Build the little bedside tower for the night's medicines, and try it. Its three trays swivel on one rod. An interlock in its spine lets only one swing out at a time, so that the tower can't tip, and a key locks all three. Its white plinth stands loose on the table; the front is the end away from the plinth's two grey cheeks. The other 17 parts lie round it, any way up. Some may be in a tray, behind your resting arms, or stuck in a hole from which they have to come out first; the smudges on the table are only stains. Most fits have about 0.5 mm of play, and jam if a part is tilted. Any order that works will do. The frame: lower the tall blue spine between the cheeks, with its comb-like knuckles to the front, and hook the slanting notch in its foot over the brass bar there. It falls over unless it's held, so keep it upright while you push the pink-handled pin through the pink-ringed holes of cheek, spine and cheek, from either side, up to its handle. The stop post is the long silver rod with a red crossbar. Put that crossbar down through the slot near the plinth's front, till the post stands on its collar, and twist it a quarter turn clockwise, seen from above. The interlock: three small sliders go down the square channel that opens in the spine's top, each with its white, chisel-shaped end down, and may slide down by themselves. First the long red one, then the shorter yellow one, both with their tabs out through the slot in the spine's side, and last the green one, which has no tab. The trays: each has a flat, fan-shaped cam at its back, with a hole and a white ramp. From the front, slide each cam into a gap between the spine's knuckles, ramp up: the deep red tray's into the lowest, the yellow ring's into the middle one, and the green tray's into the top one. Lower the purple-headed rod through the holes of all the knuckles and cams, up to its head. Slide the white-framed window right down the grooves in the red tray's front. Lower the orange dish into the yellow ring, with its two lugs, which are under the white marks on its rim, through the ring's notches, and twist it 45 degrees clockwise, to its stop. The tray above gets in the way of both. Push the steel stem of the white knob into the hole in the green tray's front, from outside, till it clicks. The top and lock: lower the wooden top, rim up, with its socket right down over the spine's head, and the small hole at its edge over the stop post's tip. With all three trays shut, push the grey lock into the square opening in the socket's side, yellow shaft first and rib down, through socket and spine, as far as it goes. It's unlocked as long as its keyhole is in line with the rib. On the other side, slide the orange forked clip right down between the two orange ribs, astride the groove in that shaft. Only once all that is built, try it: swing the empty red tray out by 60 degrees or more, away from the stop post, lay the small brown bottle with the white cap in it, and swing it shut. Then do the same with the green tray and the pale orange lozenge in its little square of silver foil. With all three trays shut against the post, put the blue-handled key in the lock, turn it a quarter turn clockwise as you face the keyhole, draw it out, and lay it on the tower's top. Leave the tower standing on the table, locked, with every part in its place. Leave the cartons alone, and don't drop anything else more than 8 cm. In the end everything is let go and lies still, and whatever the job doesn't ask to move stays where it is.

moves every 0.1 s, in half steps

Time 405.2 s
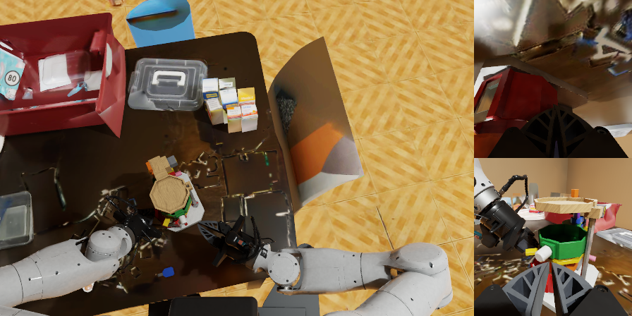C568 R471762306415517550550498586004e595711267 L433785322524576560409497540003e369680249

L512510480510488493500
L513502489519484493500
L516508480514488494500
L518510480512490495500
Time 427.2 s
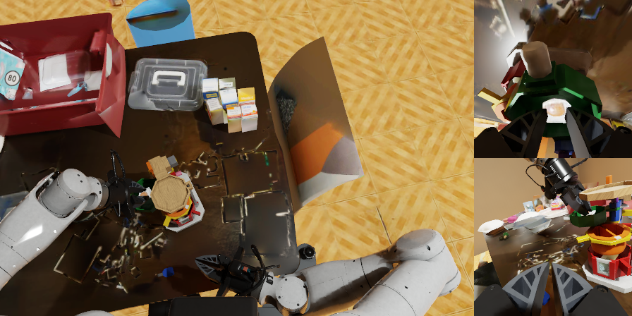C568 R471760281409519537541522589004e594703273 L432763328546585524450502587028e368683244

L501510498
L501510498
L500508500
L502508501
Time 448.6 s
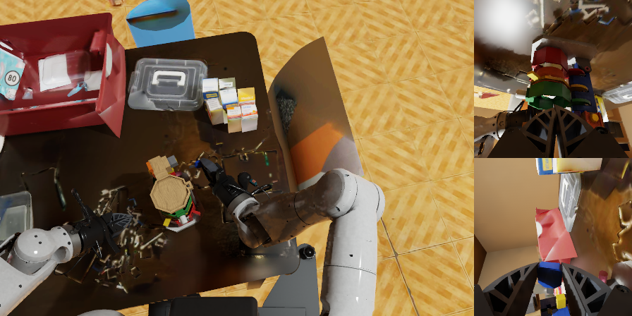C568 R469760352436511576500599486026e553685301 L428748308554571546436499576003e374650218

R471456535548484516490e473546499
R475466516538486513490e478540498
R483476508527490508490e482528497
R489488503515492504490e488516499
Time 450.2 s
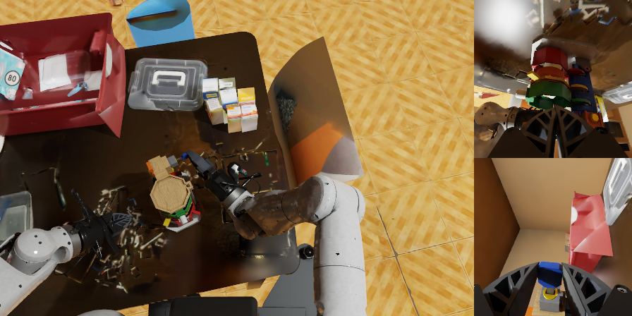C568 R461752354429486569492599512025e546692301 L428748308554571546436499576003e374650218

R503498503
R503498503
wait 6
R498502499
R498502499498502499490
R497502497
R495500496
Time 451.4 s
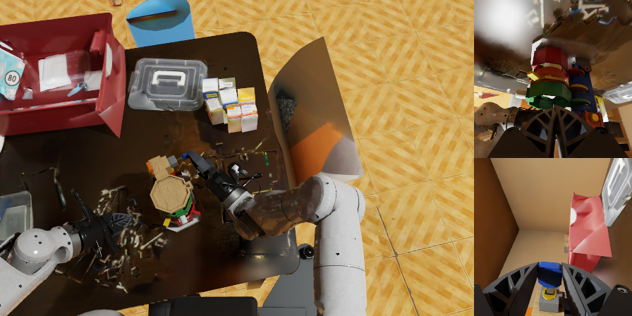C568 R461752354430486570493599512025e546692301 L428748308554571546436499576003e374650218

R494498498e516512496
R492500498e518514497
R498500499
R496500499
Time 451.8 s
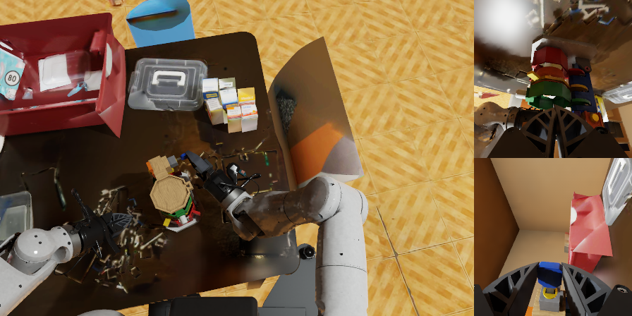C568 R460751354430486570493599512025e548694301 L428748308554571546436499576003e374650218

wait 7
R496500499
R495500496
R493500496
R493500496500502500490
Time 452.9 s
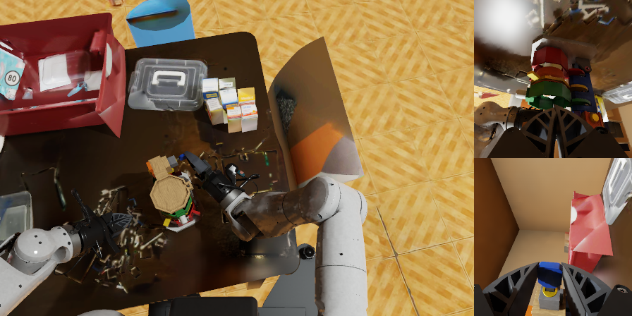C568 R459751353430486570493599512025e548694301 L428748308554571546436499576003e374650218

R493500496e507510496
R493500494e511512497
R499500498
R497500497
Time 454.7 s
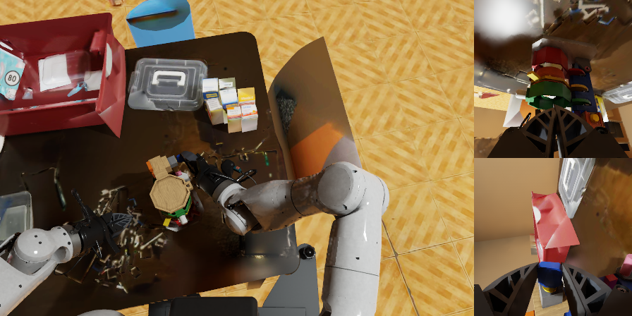C568 R457752352433528568513596474025e552674301 L428748308554571546436499576003e374650218

R502496501467500484490
R502496501467500484490
R502496501467500484490
R500496500468500482490
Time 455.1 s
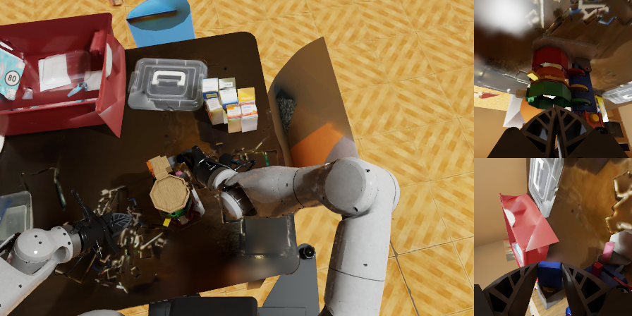C568 R457752352438552558524584450025e553662299 L428748308554571546436499576003e374650218

R499496502468500482490
R499496504467500484490
R499496504467500484490
R499496504468500482490
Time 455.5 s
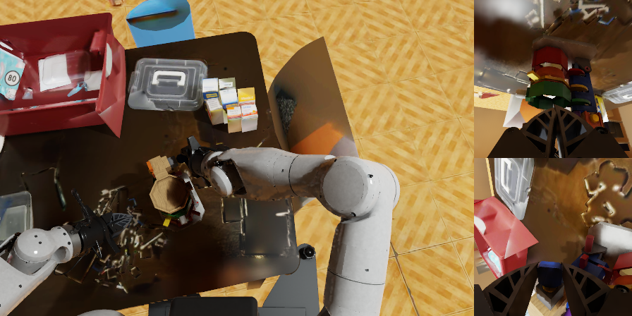C568 R458751352446573542533565431025e549656298 L428748308554571546436499576003e374650218

R499496504468500482490
R499498504467500484490
R499498504467500484490
R498498506467500484490
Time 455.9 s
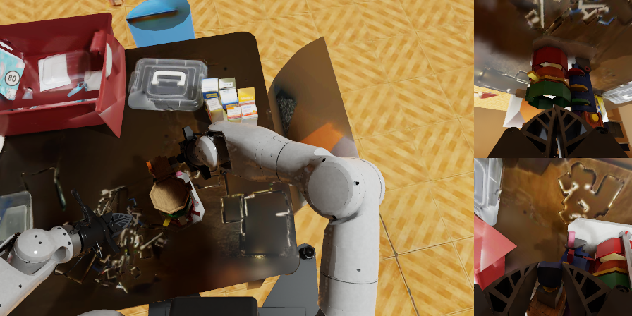C568 R458751352456587522540541418025e542655298 L428748308554571546436499576003e374650218

R496498505467500484490
R496498505469500483490
R496500505469500483490
R496500505467500484490
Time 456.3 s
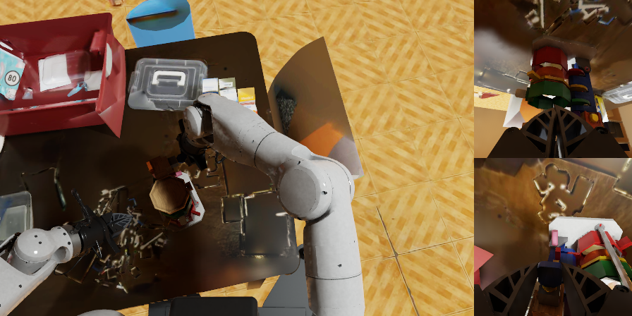C568 R458751352467595499543514411025e531661299 L428748308554571546436499576003e374650218

R496500505467500484490
R496500507482500491490
R494502507
R499502504
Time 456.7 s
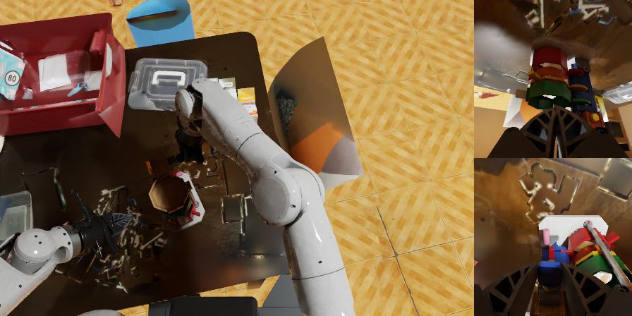C568 R457751352473595488544501410025e522670299 L428748308554571546436499576003e374650218

hold
hold
R505500504509500505490
R509500505516500509490
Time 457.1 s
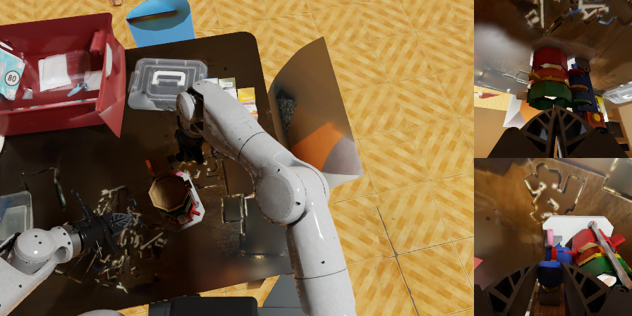C568 R457751353470595492544506410025e524668299 L428748308554571546436499576003e374650218

R515498500507500504490
R513498504
R512498510
R512498508
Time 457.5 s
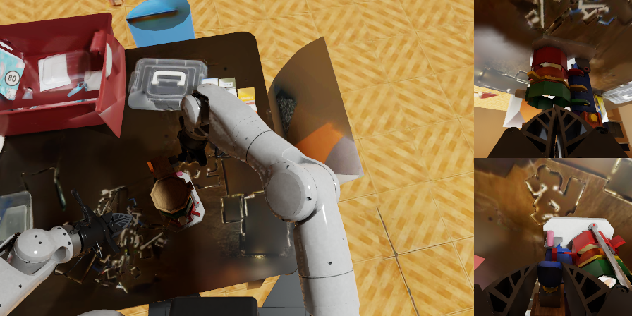C568 R459751353469595493544508410025e528665299 L428748308554571546436499576003e374650218

R512498510
R512498510
R512498510
R514500508
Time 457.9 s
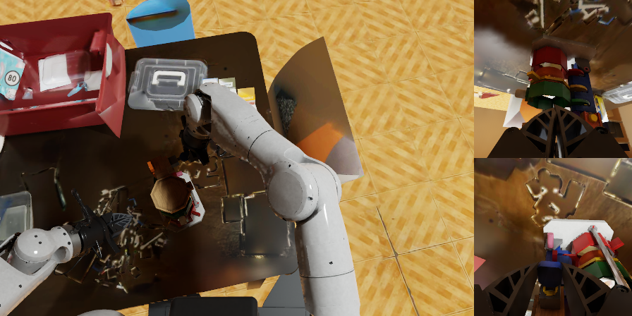C568 R460751353469595493544508410025e528665300 L428748308554571546436499576003e374650218

R512500508
R510500507
R510498507
R512498510
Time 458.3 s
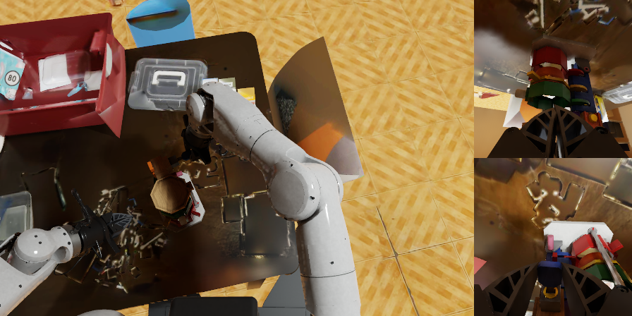C568 R461751354469595493544508410025e529665300 L428748308554571546436499576003e374650218

R514498510
R512500508
R509500505
R505500504
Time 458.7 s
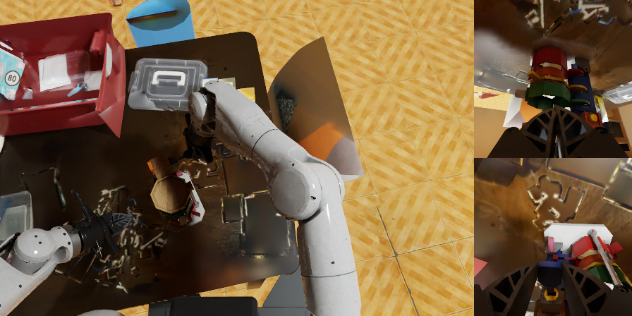C568 R462751355469595493543508410025e530665300 L428748308554571546436499576003e374650218

R503500503
R503500503
R505500504
R505500504
R503500503
R503500503
R505500504
R505500504
R503500503
R503500503
R503500503
R508488500502498501490
R511478497
R511470497502498501490
R510470494
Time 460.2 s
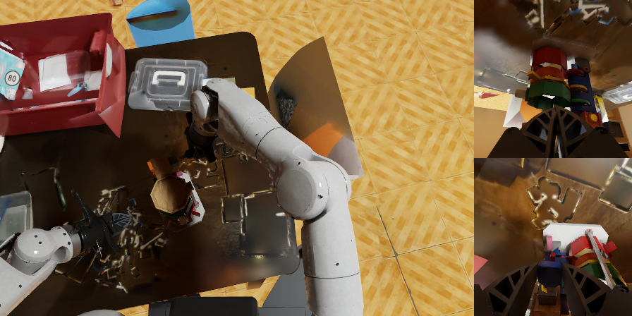C568 R464747354469595494545509411025e532661299 L428748308554571546436499576003e374650218

R507478496500498500490
R506478493502496501490
R505476489
R505470489502496501490
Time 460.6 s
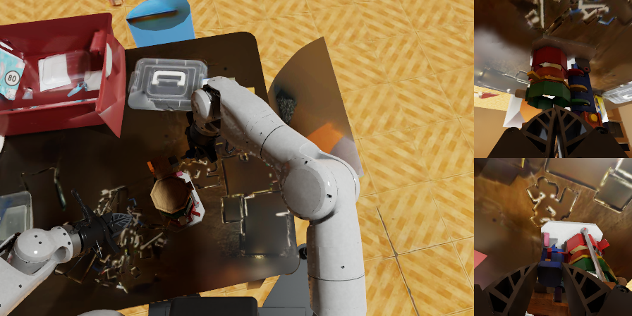C568 R465743352469595494547509412025e534657298 L428748308554571546436499576003e374650218

R505472489
R505474489501496502490
R499484483
R491490479502496501490
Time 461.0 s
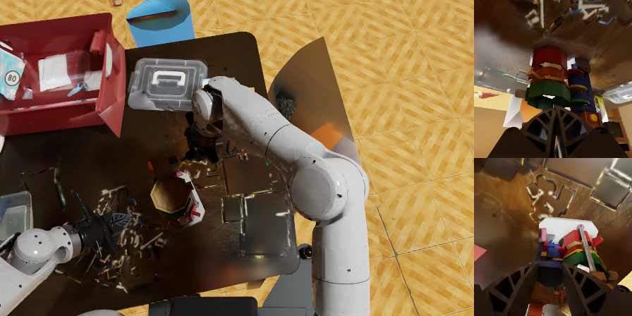C568 R465739348469595494549510413025e537653297 L428748308554571546436499576003e374650218

R489494474
R491492474502496501490
R491492473499496502490
R491492474499496502490
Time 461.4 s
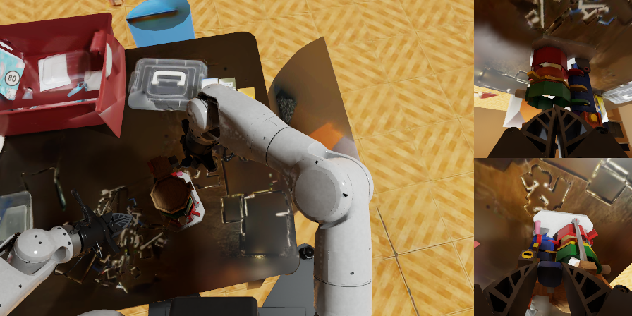C568 R463739343469595493552510415025e538651296 L428748308554571546436499576003e374650218

R488496476
R486498475502496501490
R486500475
R486500475502496501490
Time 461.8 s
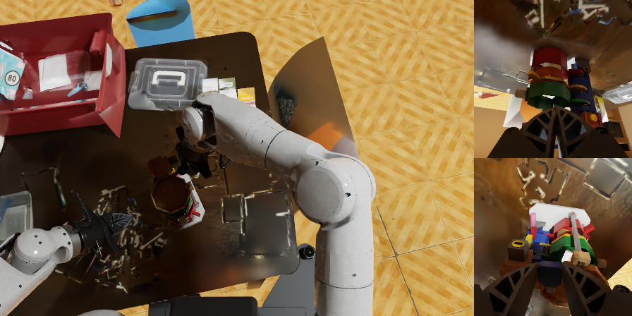C568 R461739338469595493554511416025e538649295 L428748308554571546436499576003e374650218

R486498475
R488498476502496501490
R490498478
R495498488
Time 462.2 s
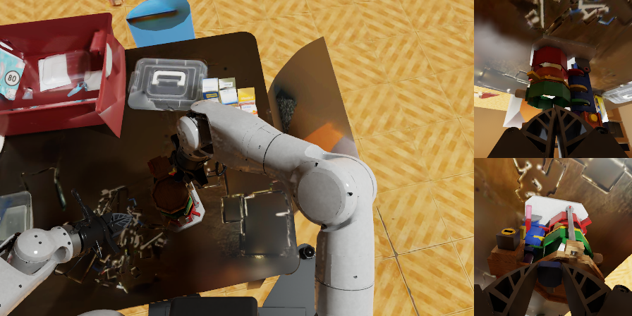C568 R459739333469595493556512418025e538647294 L428748308554571546436499576003e374650218

R494498490
R493498490499498502490
R492498485
R491498487
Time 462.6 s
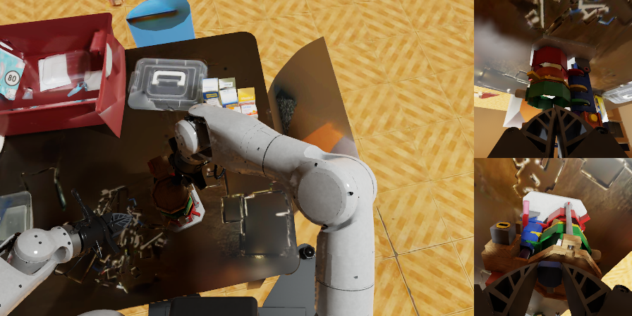C568 R457739331468595492556512418025e538647294 L428748308554571546436499576003e374650218

R493498488502498501490
R494498490
R494498490
R494498492
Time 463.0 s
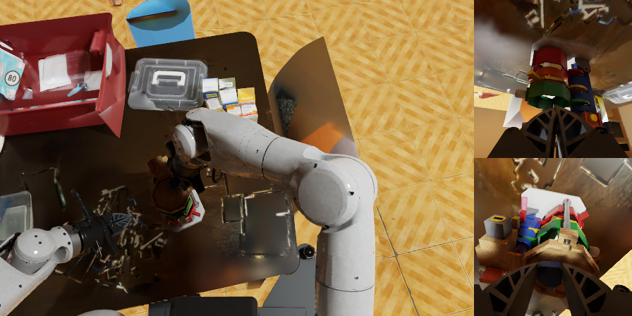C568 R456740329468595492557512419025e538646294 L428748308554571546436499576003e374650218

R494498492
R496498493500498500490
R496498493
R496498493
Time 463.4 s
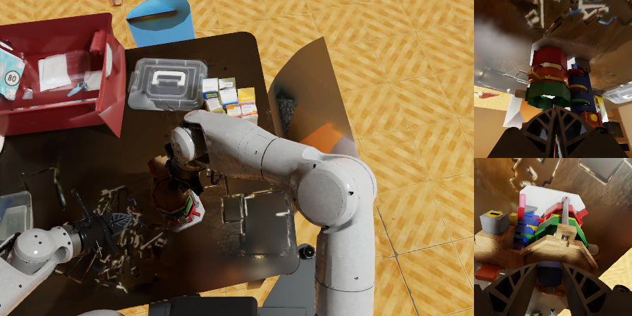C568 R456740327468595492558512419025e538646294 L428748308554571546436499576003e374650218

R494498492
R494498492502498501490
R494498492
R496498493
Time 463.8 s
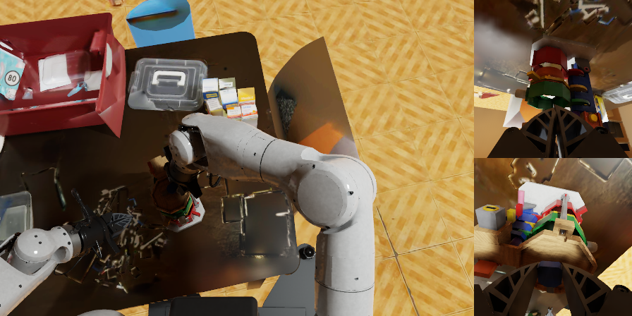C568 R455740326468595492558513420025e537646294 L428748308554571546436499576003e374650218

R495498495
R495498495
R497498495
R499498498
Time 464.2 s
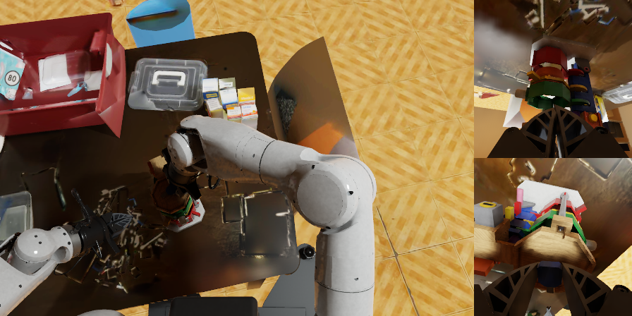C568 R454740325469595492558513420025e537646293 L428748308554571546436499576003e374650218

hold
R498496501
R498496501
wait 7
R500504500499498502490
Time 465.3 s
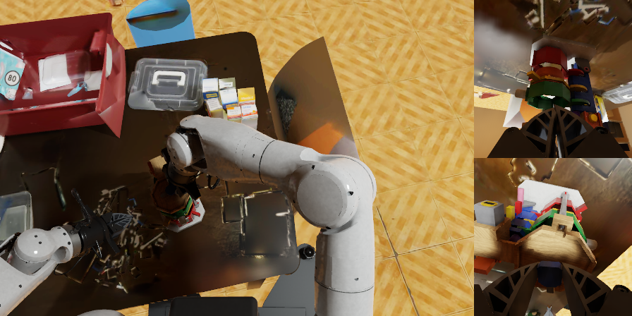C568 R454740325468594492559513420025e537645293 L428748308554571546435499576003e374650218

R500508500
R502512501
R504510501
R504510501
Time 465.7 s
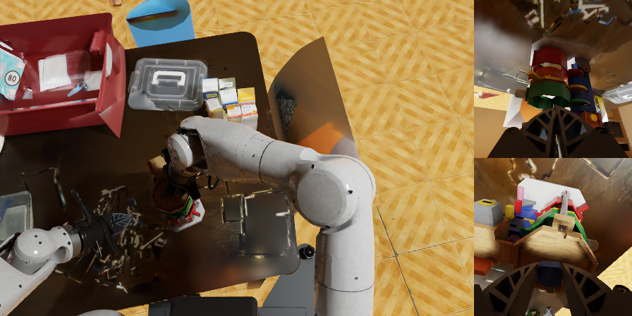C568 R454741324468594492559514420025e537646294 L428748308554571546435499576003e374650218

R502510501
R502512501
R502512501
R504510501
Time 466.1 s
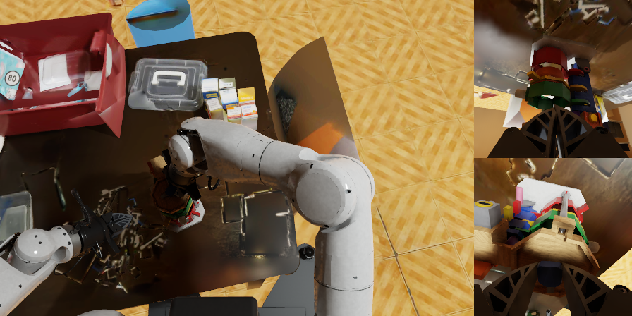C568 R454742325467594492559513420025e537647294 L428748308554571546435499576003e374650218

R504510501
R502510501
R502512501
R502510501
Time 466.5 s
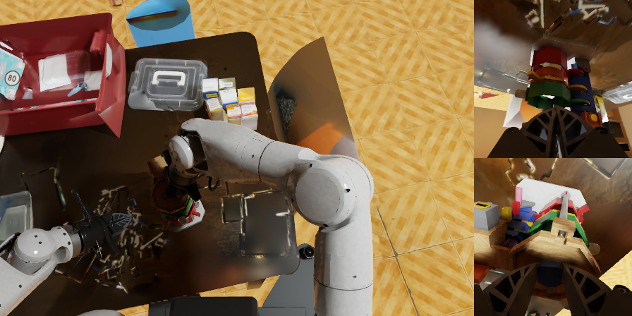C568 R454744325467594492559513420025e537648295 L428748308554571546435499576003e374650218

R502510501
R502508501
R502508501
R502506501
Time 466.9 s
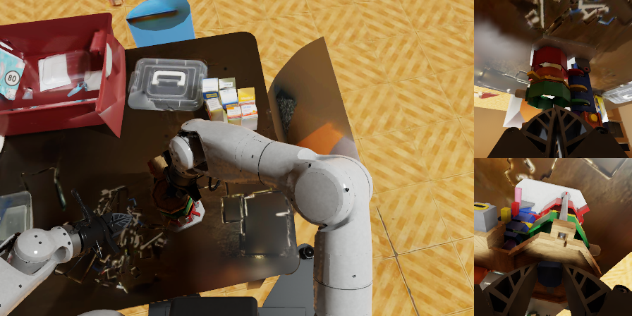C568 R454744325467594492559513420025e537648295 L428748308554571546435499576003e374650218

R502504501
R502504501
R502504501
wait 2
R502500501498498499514
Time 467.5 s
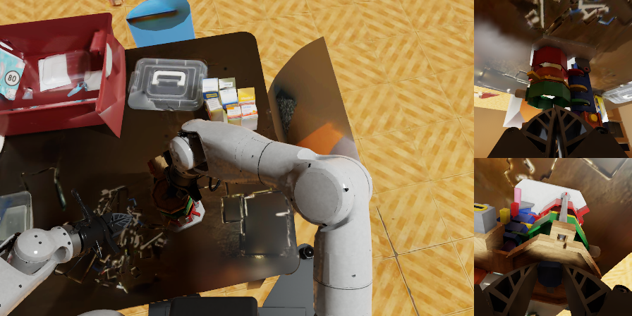C568 R454745325468594492559513420026e537648295 L428748308554571546435499576003e374650218

R502500501498498499510
R500500500500500500508
hold
hold
